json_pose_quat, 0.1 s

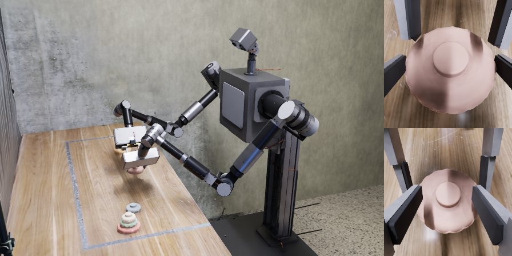R 636 -10 102, 3 71 -70, 100 -5 0, 42. L 637 9 72, 4 -70 -71, -100 -6 0, 75. Base. Head 0 46. Camera 940 1591 849, -32 -88 -34, -94 34 0
{"right": {"position": [0.636, -0.010, 0.102], "rotation": [0.267, -0.670, -0.635, -0.278], "gripper": 0.042}, "left": {"position": [0.637, 0.009, 0.072], "rotation": [0.261, 0.675, -0.633, 0.275], "gripper": 0.075}, "base": [0.000, 0.000, 0.000], "head": [0.000, 0.800]}

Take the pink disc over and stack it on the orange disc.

{"right": {"position": [0.637, -0.009, 0.100], "rotation": [0.267, -0.670, -0.634, -0.278]}, "left": {"rotation": [0.262, 0.675, -0.632, 0.275], "gripper": 0.034}, "head": [0.000, 0.798]}
